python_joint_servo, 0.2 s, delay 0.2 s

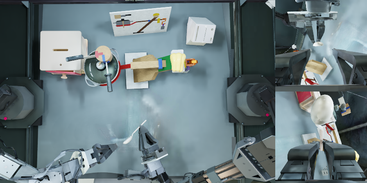R joints 38 34 -1 -72 95 60, -95 -20 153, 89 40 -22, 35 -28 89, 5. L joints -41 -9 33 64 46 -17, -148 79 213, 16 -80 -57, -37 49 -79, 46. Camera 0 2 848, 5 -1 -100, -1 -100 1
right.servo_j([0.667, 0.596, -0.011, -1.250, 1.662, 1.053])
right.gripper.move(0.005)
left.servo_j([-0.722, -0.149, 0.569, 1.112, 0.800, -0.300])
left.gripper.move(0.046)

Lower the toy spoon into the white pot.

right.servo_j([0.675, 0.618, 0.075, -1.476, 1.668, 1.129])
right.gripper.move(0.000)
left.servo_j([-0.726, -0.153, 0.558, 1.120, 0.780, -0.317])
